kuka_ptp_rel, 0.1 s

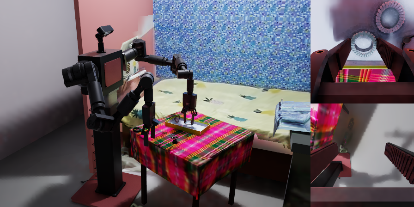R joints -69 60 125 -110 45 141 17, 451 -434 137, 2 0 -100, -1 -100 0, 86. L joints 4 73 -8 -57 -91 79 41, 536 132 31, 0 0 -100, -97 24 0, 51. Camera 930 -1681 847, -32 88 -34, 94 34 0

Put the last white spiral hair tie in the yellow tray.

L: PTP_REL {A1 0.09, A2 0.04, A3 0.04, A4 0.01, A5 0.04, A6 -0.10, A7 -0.02}
L: GRIP(45.9)
